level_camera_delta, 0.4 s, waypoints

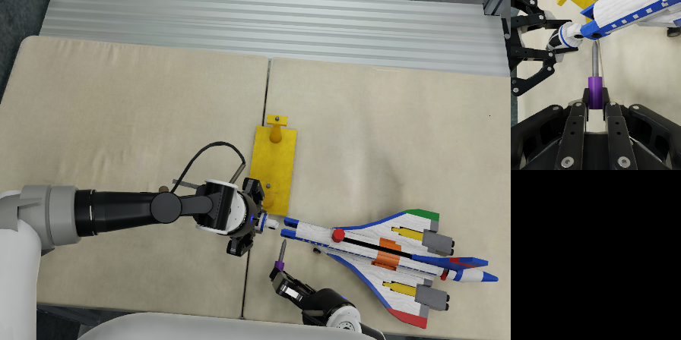R 45 873 166, -51 64 57, 68 71 -18, 17. L 4 876 272, 30 93 20, -24 28 -93, 36. Camera 962, 0 92 40, 100 0 0

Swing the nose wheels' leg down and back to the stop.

R502499510500500500483 L504499500497499501464
